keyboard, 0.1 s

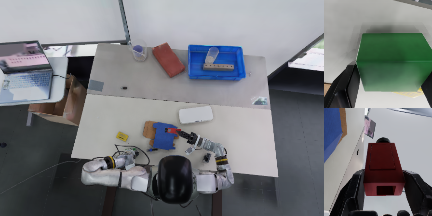R 101 964 193, -91 3 42, -9 -99 -13, 40. L -164 1064 91, -4 97 25, -99 -1 -13, 58. Camera 1084, 1 95 32, 100 -1 0

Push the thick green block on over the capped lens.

R> x40 L> a1 r4 w15 e1 x41
